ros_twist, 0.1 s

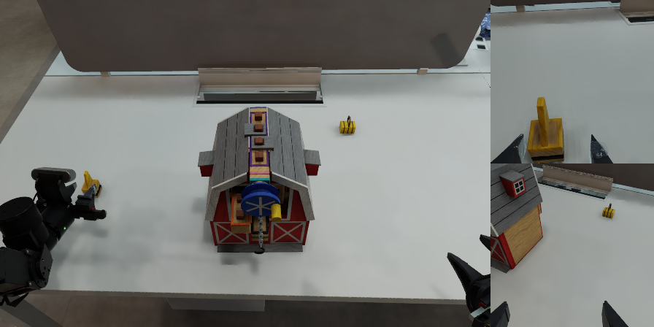R 240 -302 214, 84 44 -31, 46 -89 0, 60. L 457 388 71, 95 -9 -30, -10 -99 -2, 44. Camera -1 -1 701, 64 4 -77, 2 -100 -3

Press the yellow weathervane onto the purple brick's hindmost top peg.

right_twist: {linear: {x: 0.000, y: 0.000, z: 0.000}, angular: {x: 0.00, y: 0.00, z: 0.00}}
right_gripper: {position: 0.060}
left_twist: {linear: {x: -0.008, y: 0.011, z: -0.023}, angular: {x: -0.04, y: -0.07, z: 0.12}}
left_gripper: {position: 0.043}
